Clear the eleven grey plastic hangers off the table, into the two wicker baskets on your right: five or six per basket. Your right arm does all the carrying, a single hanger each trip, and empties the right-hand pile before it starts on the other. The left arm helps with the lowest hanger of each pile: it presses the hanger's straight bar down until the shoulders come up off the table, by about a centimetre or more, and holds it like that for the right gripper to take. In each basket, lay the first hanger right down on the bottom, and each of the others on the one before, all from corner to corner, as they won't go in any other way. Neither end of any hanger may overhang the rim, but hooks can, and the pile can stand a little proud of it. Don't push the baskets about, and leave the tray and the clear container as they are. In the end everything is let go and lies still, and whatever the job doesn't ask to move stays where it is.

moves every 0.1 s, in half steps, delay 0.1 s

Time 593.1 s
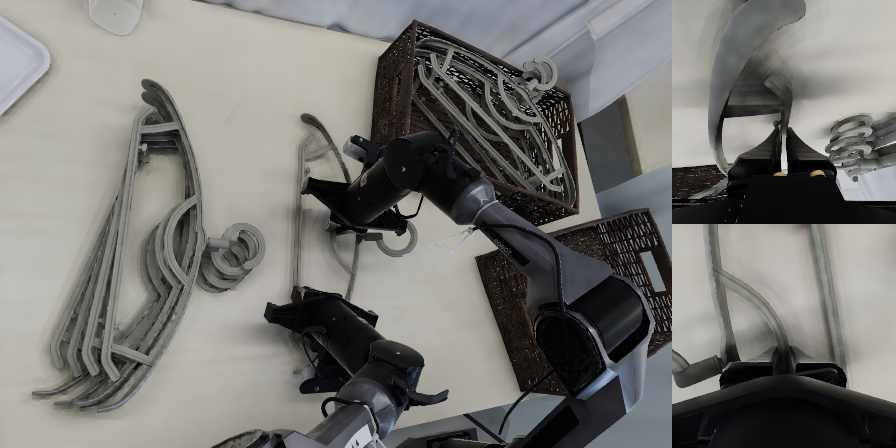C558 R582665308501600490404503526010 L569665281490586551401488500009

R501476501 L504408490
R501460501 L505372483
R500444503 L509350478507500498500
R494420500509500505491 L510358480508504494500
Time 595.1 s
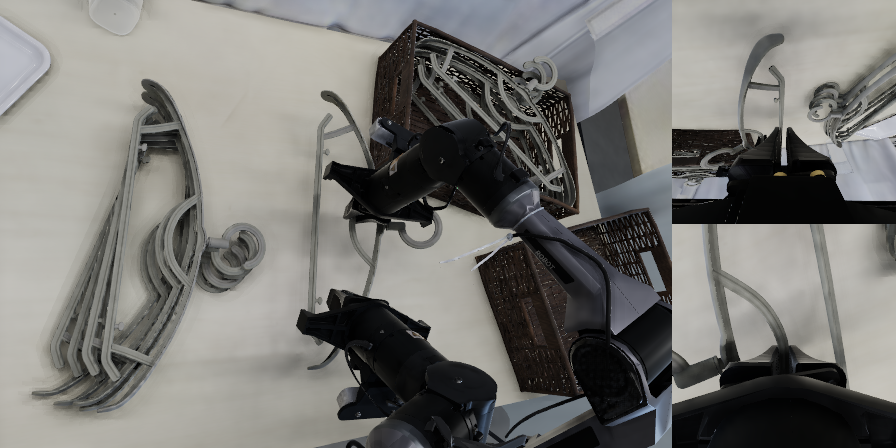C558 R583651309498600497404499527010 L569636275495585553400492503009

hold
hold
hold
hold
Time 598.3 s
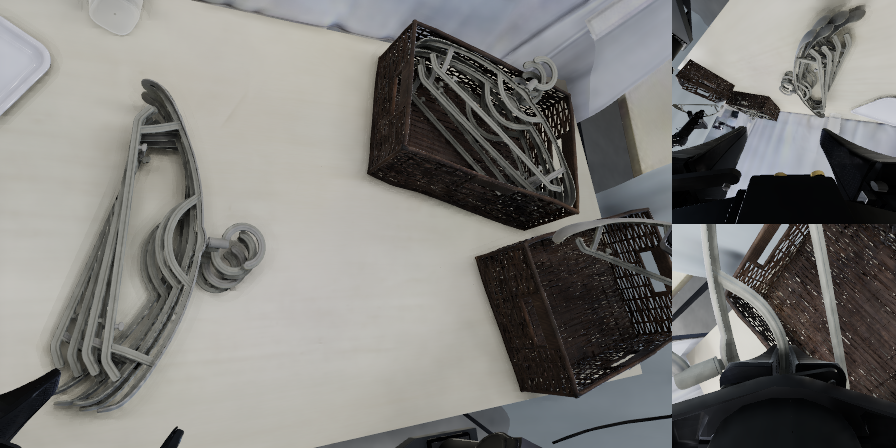C558 R709611301540587528460544420009 L508610245552557564415528544099

R521506495497498494491
R517506496
R515506498
R517506496
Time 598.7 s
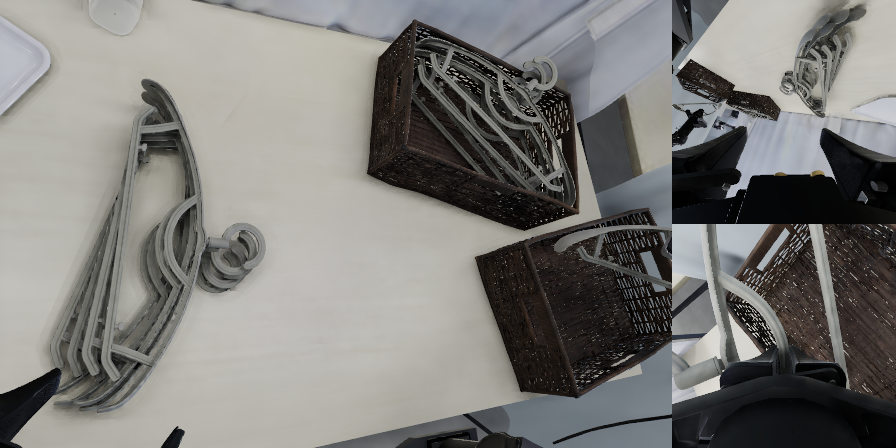C558 R711612300541587528462544418009 L508610245552557564415528544099

R514504496
R510502498
hold
hold
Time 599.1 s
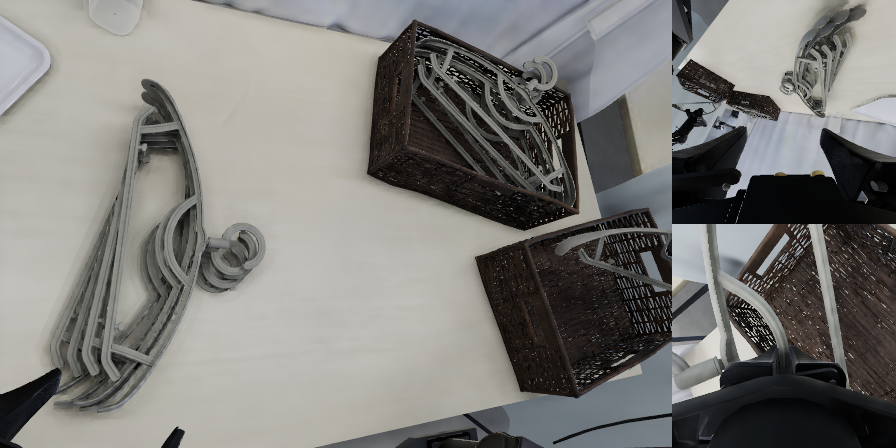C558 R712613300542587527463543418009 L508610245552557564415528544099

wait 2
R499510499499500501491
R497524497
R490546499499500504491
R483562498
R480570501
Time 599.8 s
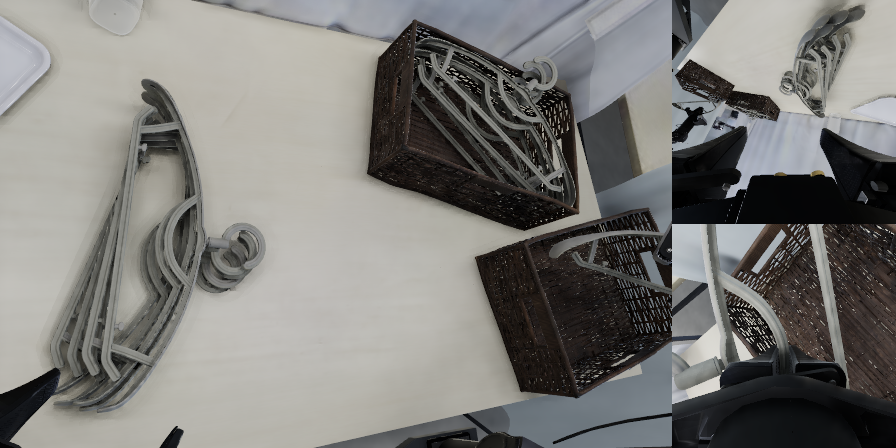C558 R712617299541587526463542417009 L508610245551557564415528544099

R480572504499502501491
R486572506
R490572508
R495578509499502501491
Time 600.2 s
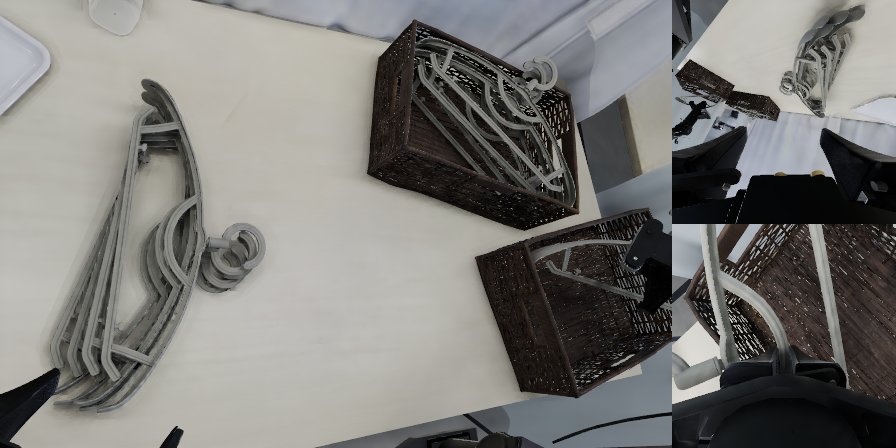C558 R710629298541588525462541417009 L508610245551557564415528544099

R496578507
R499578507499502504491
R503576508
R506574505501500514491
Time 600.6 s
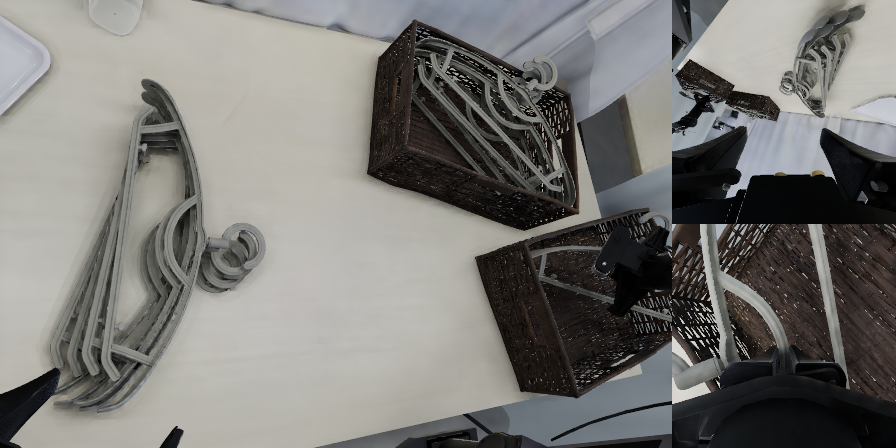C558 R711642299540589523461540417009 L508610245551557564415528544099

R506572503501500523491
R506566500502502531491
R504558501503504535491
R499548501503502532491
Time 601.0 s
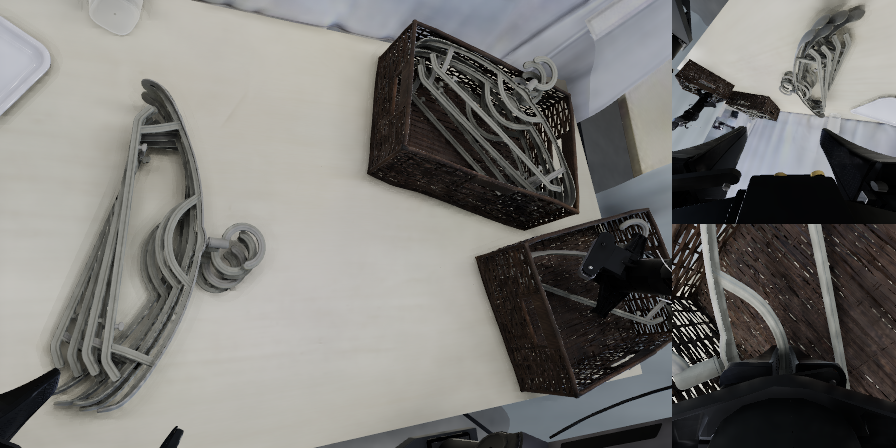C558 R713653300530592524457536417010 L508610245551557564415528544099

R497540497501502528491
R497526494500500518491
R494514495499500510491
R494508495499500507517
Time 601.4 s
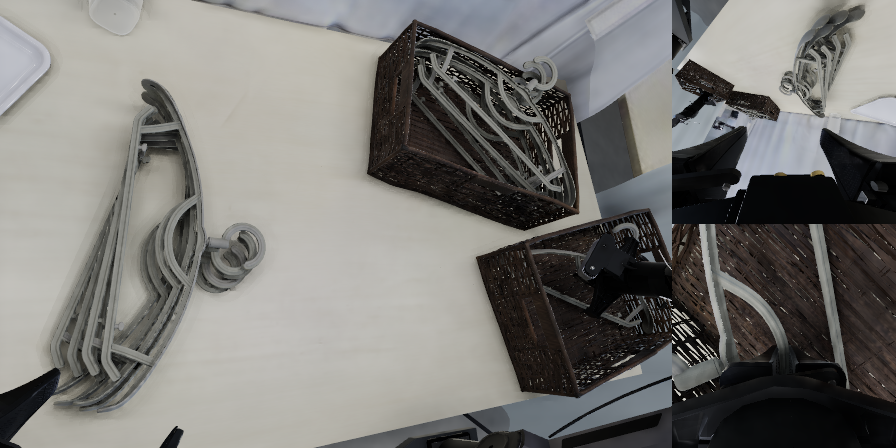C558 R713658300519595525453531418009 L508610245551557564415528544099

R494506495499502504517
R494506495499502504512
R493504496
R491504498
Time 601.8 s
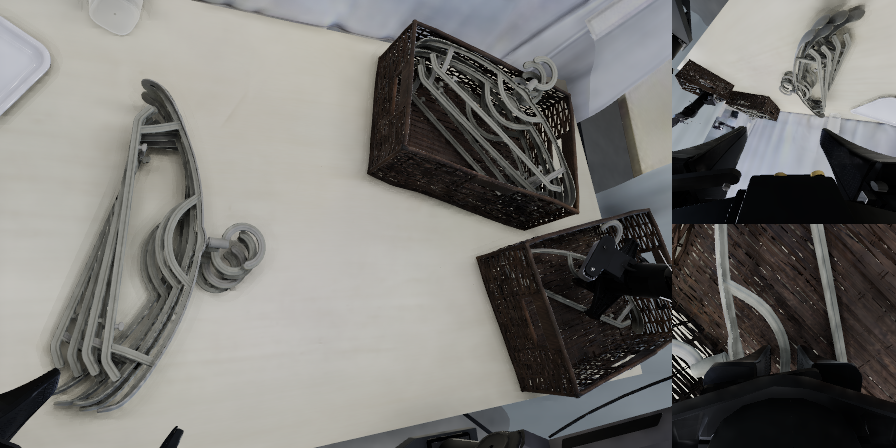C558 R713658300519595525453531417025 L508610245551557564415528544099

R493504499
R493502499
R496502499
hold
hold
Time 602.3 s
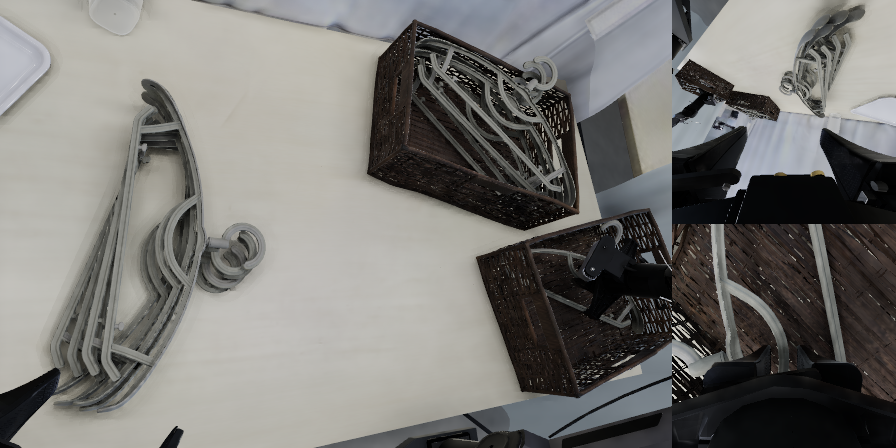C558 R713658300518595525452530418025 L508610245551557564415528544099

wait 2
R495472493
R492444488
R491396486
R495356490
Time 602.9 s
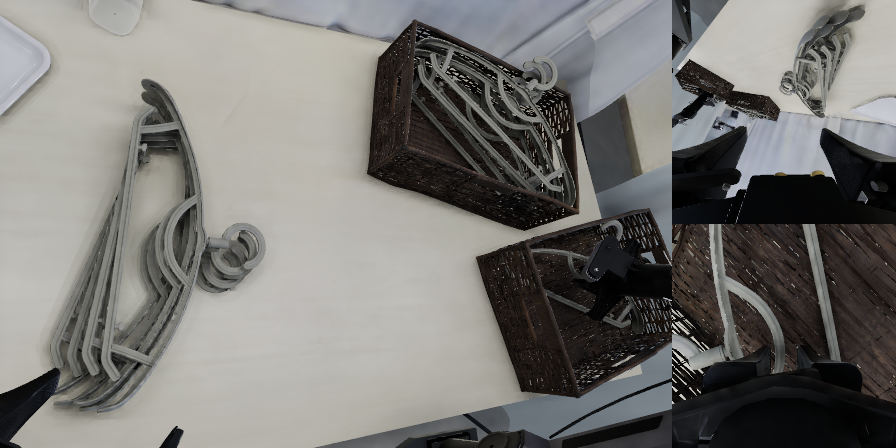C558 R711655298516596524452529417025 L508610245551557564415528544099

R498330490
R497322489
R487340526506492487500
R479360568513484477500
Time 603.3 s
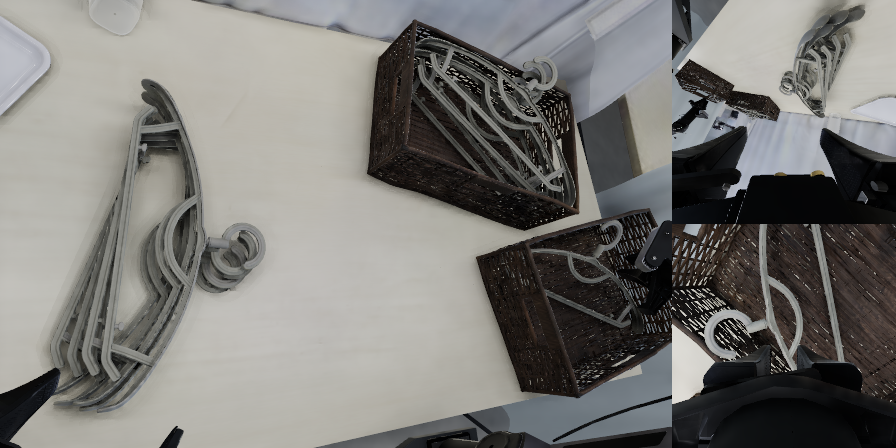C558 R710629299516595526452530418025 L508610245551557564415528544099

R446402605513470477500
R412434625510462480500
R384464619505458486500
R373482611502456489500
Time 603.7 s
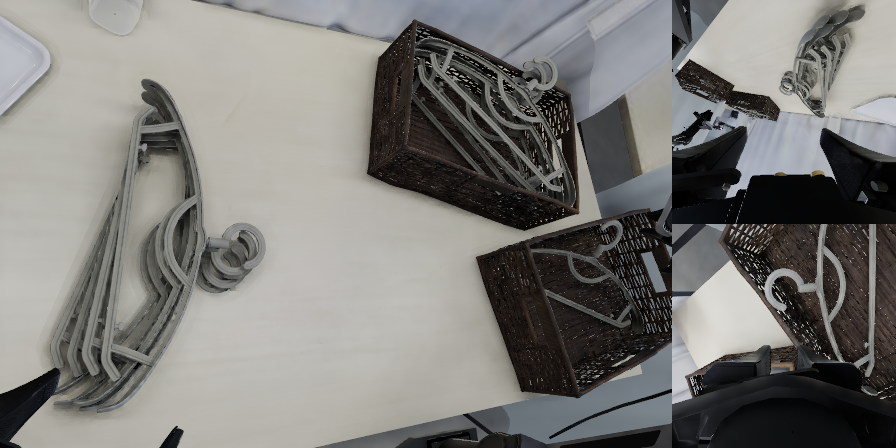C558 R701614315520592535469540414025 L508610245551557564415528544099

R365494599500456492500
R360500592498456493500
R354506581498456493500
R348508573498456493500
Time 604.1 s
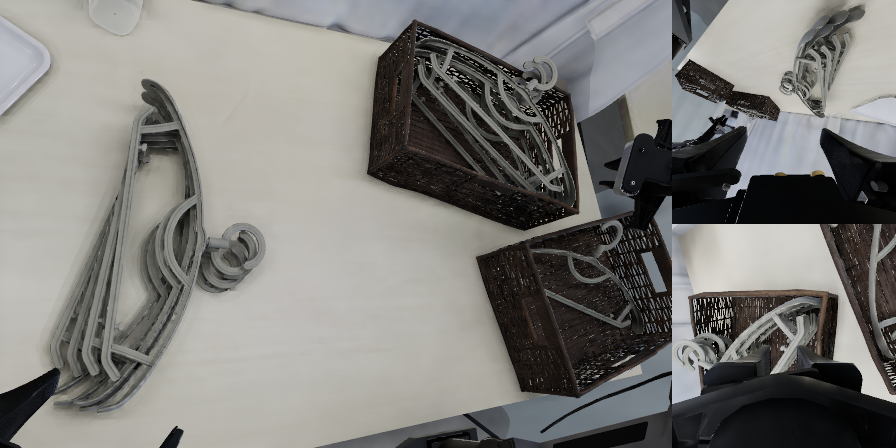C558 R677614331513591539492540409025 L508610245551557564415528544099

R343510561498456493500
R340510555498456493500
R338510543498456493500
R336510536498454493500
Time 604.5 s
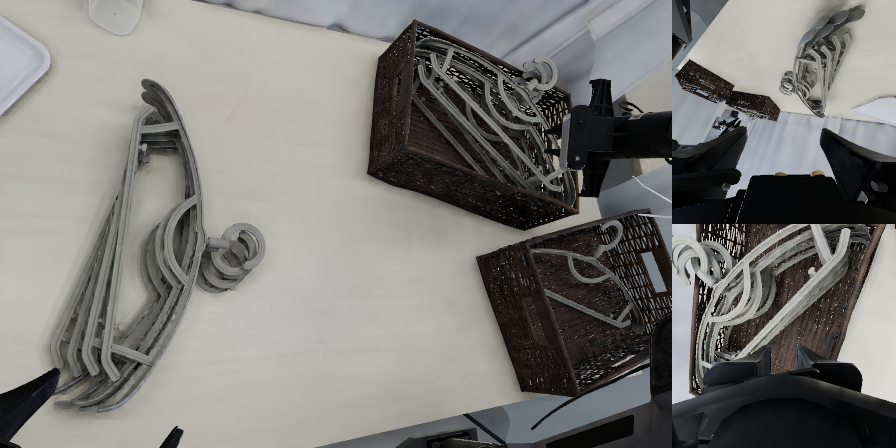C558 R650617341504592539515538409025 L508610245551557564415528544099

R335512521498454493500
R332512513498454493500
R332512502501454493500
R331512493501454493500
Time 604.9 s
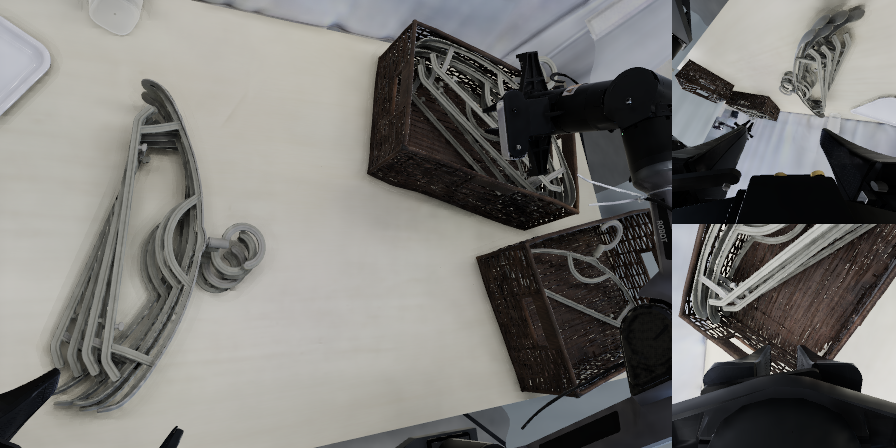C558 R622621343496593536538535414025 L508610245551557564415528544099

R333512482501456493500
R333514476501456493500
R337512466504456493500
R338512459504454493500
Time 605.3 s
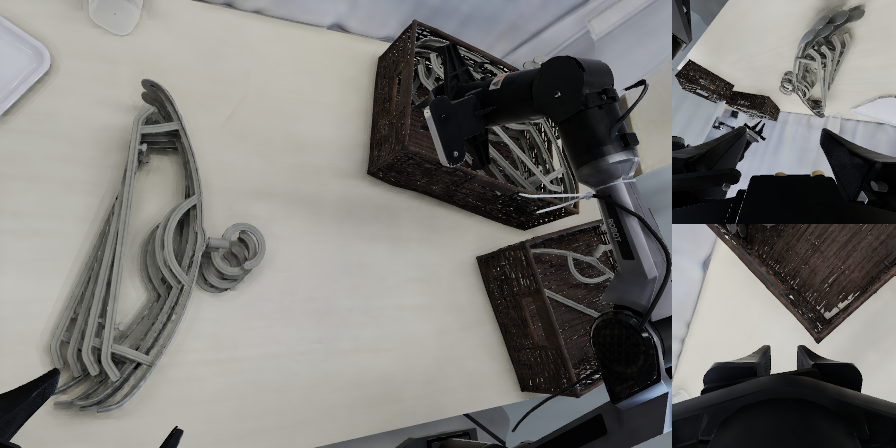C558 R594624339489594532559532426025 L508610245551557564415528544099

R342512449504454496500
R344514443504454496500
R348514433504456496500
R349514426505456494500
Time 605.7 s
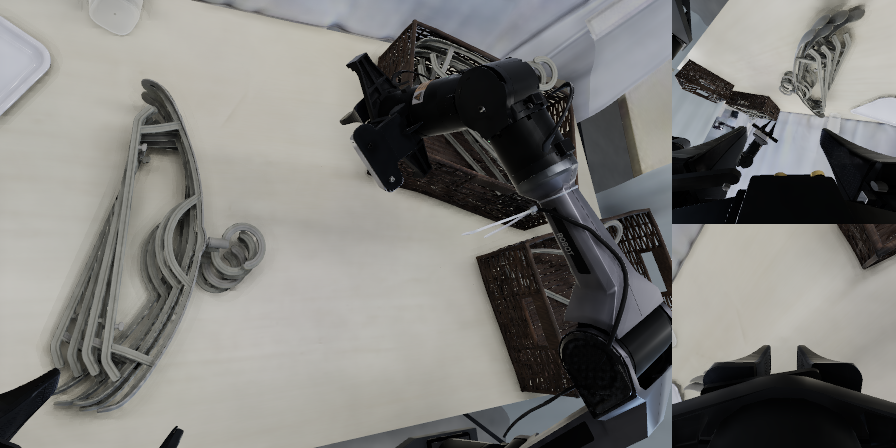C558 R567628329484595527576529442025 L508610245551557564415528544099

R354516417507456495500
R359520411506456497500
R365526405504456496500
R369534401504456496500
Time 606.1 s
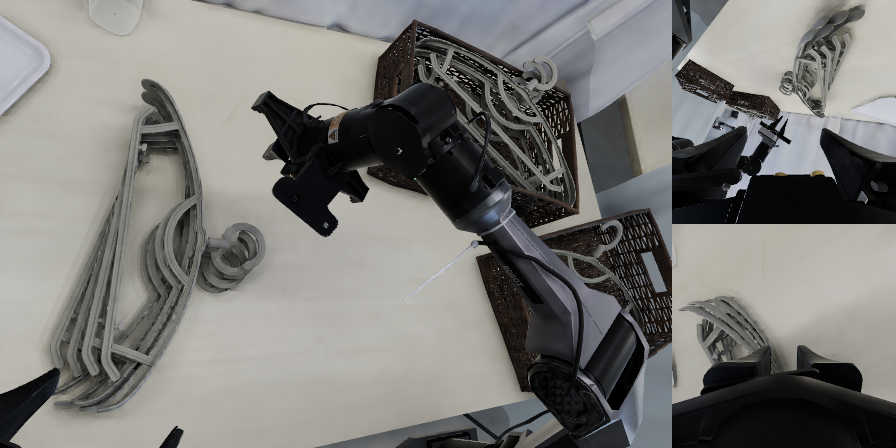C558 R544632313480596522588527462025 L508610245551557564415528544099

R382546407504460493500
R392558416502462491500
R425560452501474493500
R452558481501484493500
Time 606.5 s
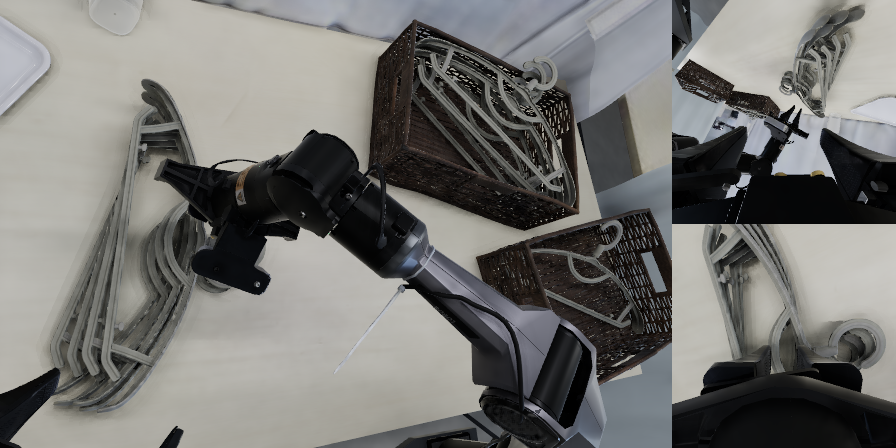C558 R526642296481597515596522481025 L508610245551557564415528544099

R477534501503492497500
R488510508506496500500
R490492508506496503500
R490488508507496504500
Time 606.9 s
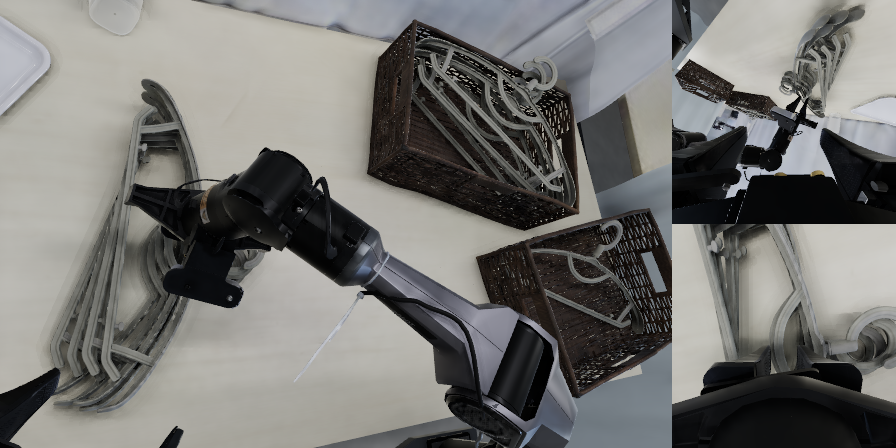C558 R522649294484598512597518484025 L508610245551557564415528544099

R492488509507496504500
R490488508506496503500
R495490506
R496492504
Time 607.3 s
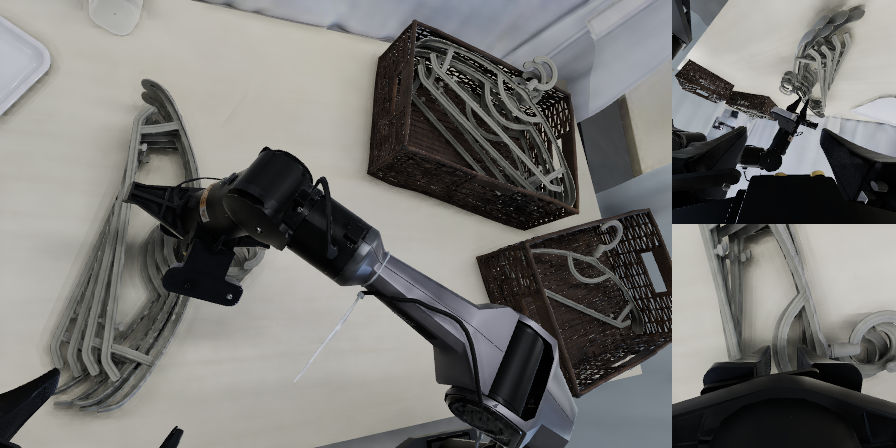C558 R522649295483597514597520485025 L508610245551557564415528544099

hold
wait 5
R500514500
R499528501497500497500
R496538502
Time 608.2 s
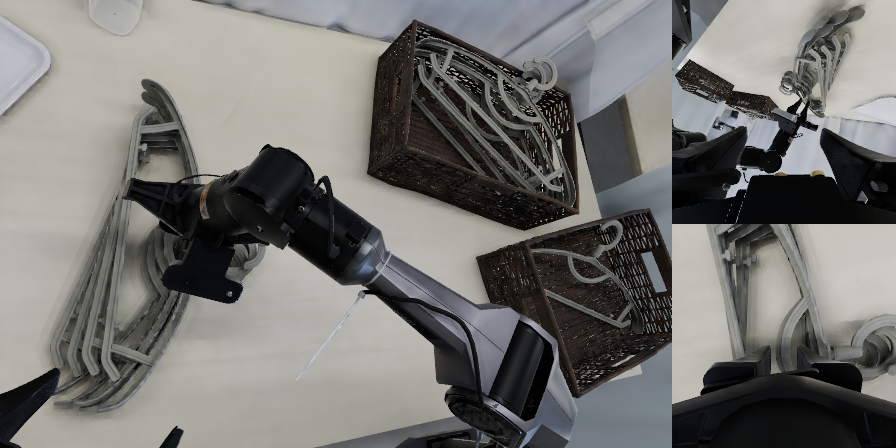C558 R521648296482597515597520486025 L508610245551557564415528544099

R496542502497500494500
R494536503
R493530505
R494522503
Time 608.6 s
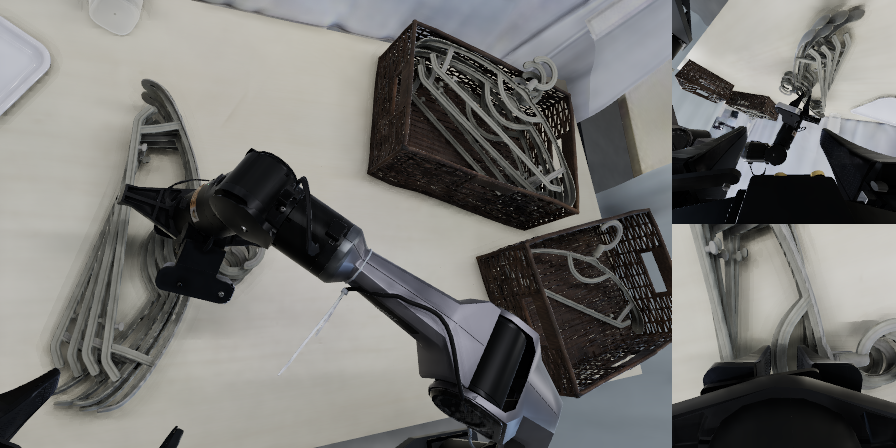C558 R521654296485598513598517486025 L508610245551557564415528544099

R494518503
R494510503
R496508502
R499506501
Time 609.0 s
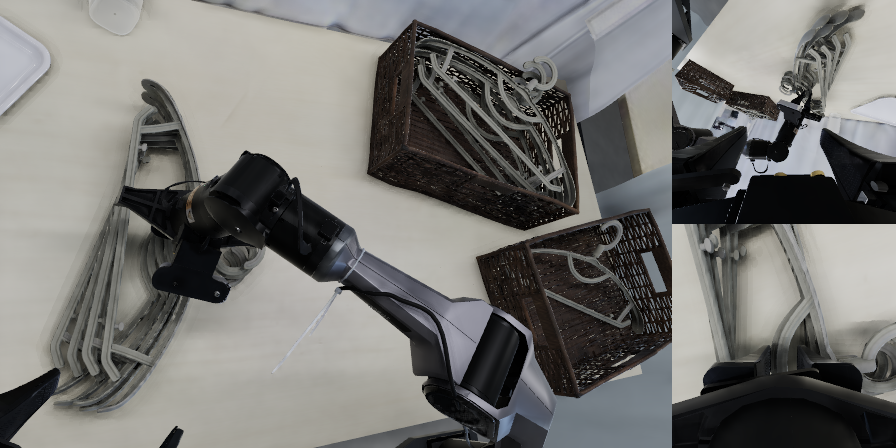C558 R521656296485598513598517486025 L508610245551557564415528544099

R499506501
R499504501
R499504501
R499504501
R500504500
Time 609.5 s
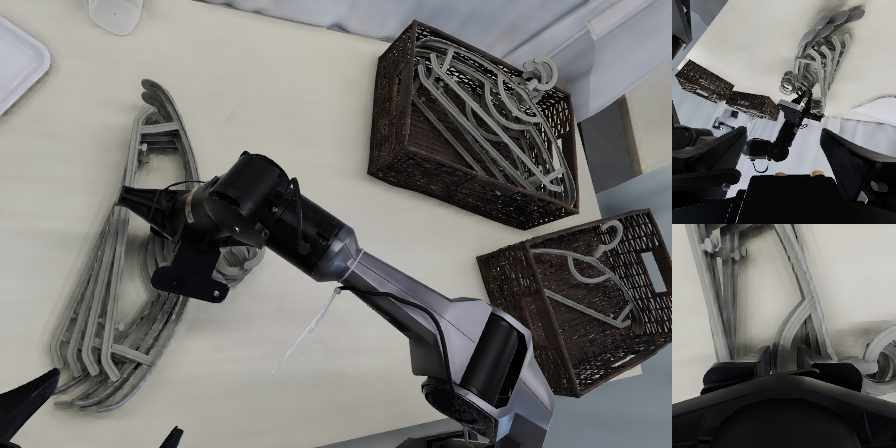C558 R520656296484598513597517486025 L508610245551557564415528544099

hold
hold
hold
R501502499499500499475
R501502499499500499475
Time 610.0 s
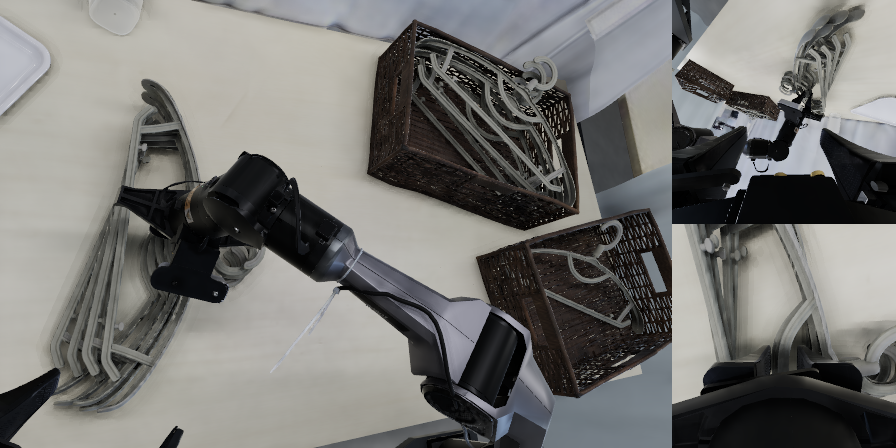C558 R520657297484598514597518486019 L508610245551557564415528544099

R501502499499500499488
R501500499499500499488
R501502499499500499488
hold
hold
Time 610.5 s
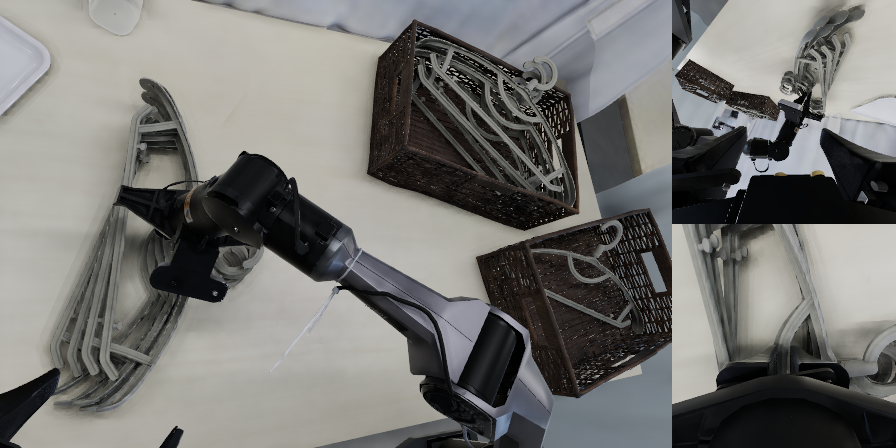C558 R520657297484598514597518486013 L508610245551557564415528544099

R500500500
R500488500
R500476500
R501460499502500504490
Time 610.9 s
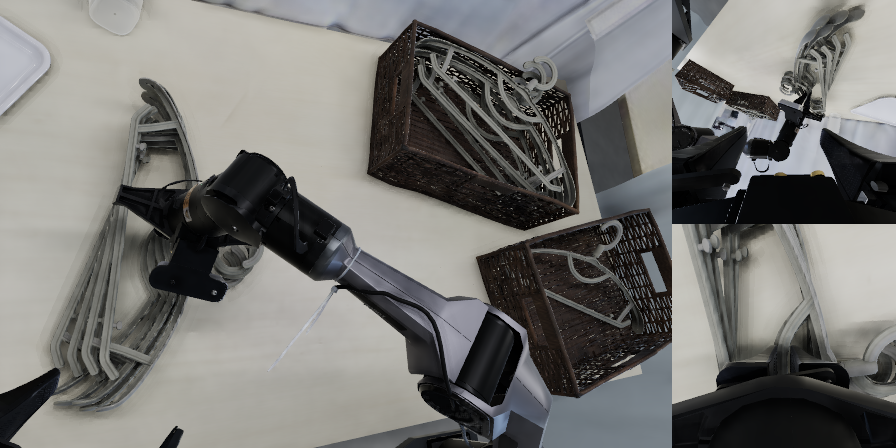C558 R520657297485598513598517486013 L508610245551557564415528544099

R499446499505500507490
R497422500508500512490
R496404502511500515490
R499426501508500512490
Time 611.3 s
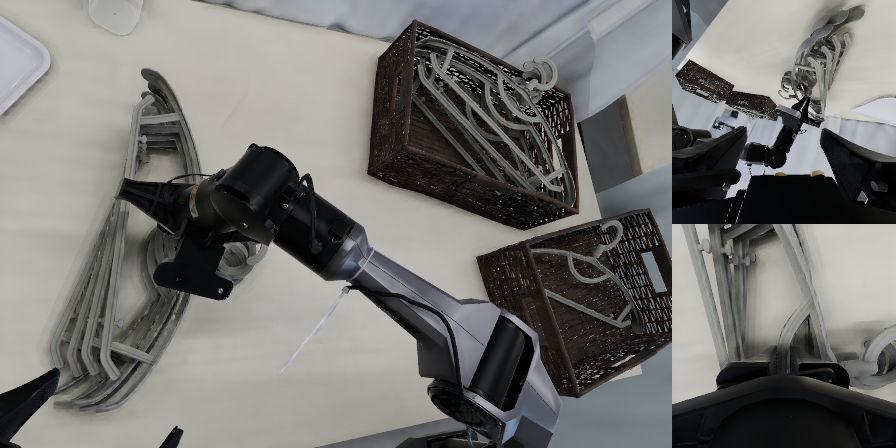C558 R520650297482597515597520486013 L508610245551557564415528544099

R500454500505500507490
R501480499
R503488497
R501488499
